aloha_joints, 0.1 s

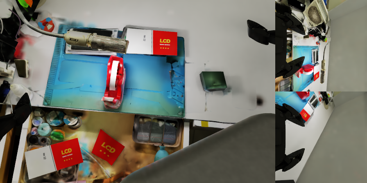R joints -1 -5 -17 -135 35 68 65, 476 -332 231, 79 21 -58, 27 -96 1, 92. L joints 19 11 28 -153 -14 74 -56, 375 336 232, 77 -23 -60, -28 -96 1, 92. Camera 157 53 880, 24 -4 -97, -17 -99 0
[0.335, 0.186, 0.493, -2.674, -0.250, 1.300, -0.980, 1.00, -0.013, -0.093, -0.303, -2.363, 0.614, 1.184, 1.141, 1.00]

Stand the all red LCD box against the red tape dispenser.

[0.335, 0.186, 0.493, -2.674, -0.250, 1.300, -0.980, 1.00, 0.168, -0.046, -0.258, -2.432, 0.476, 1.066, 1.008, 1.00]
